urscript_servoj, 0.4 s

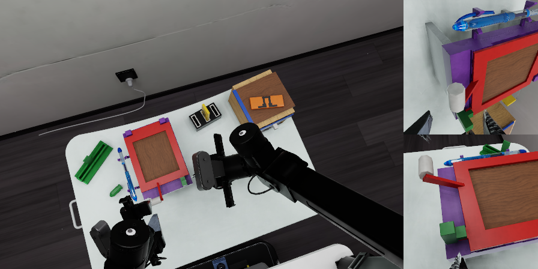R joints 26 105 62 -7 -41 -40, 350 -18 153, 15 80 -58, 98 -18 0, 0. L joints -34 77 52 -26 -5 -118, 311 112 181, 50 -26 -83, 86 0 51, 44. Camera 303 -3 807, 21 -9 -97, -34 -94 1
servoj([0.4560, 1.8259, 1.0900, -0.1275, -0.7140, -0.7021]) # right
rq_move(255) # right
servoj([-0.5881, 1.3414, 0.9048, -0.4474, -0.0927, -2.0549]) # left
rq_move(128) # left

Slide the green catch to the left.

servoj([0.4572, 1.8240, 1.0958, -0.1449, -0.7345, -0.7148]) # right
servoj([-0.5911, 1.3428, 0.9164, -0.4677, -0.0934, -2.0736]) # left
